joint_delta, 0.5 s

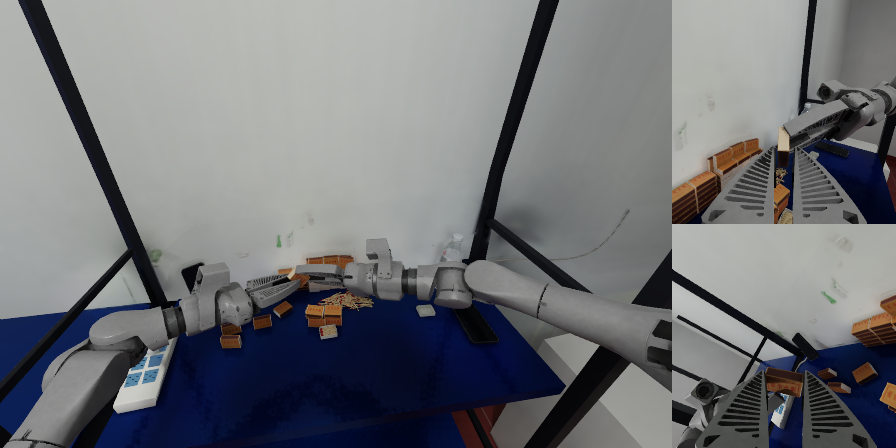R joints -1 -49 -71 -92 110 -24 20, 578 101 244, 30 93 -19, 46 -32 -83, 49. L joints 61 29 -10 -105 -27 15 -54, 561 136 235, 60 -79 -13, -79 -61 7, 23. Base. Camera 52 25 685, 87 0 -49, 1 -100 1

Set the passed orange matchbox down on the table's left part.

R500500500500500500500498 L494498507503503501504502 B500500500
